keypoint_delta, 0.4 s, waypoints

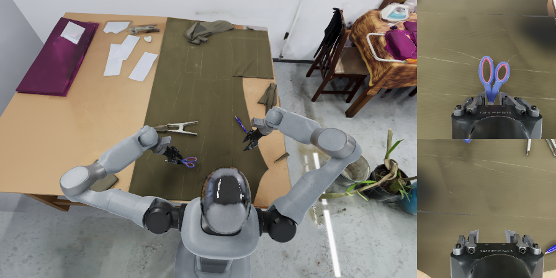R 210 1161 638, -40 92 -1, 0 1 100, 51. L -140 1201 558, 50 87 -1, -1 0 -100, 26. Camera 1267, 1 86 51, 100 -1 0

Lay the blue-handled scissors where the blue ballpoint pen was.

R592509507532507490505507478 L424510421504498543498498491
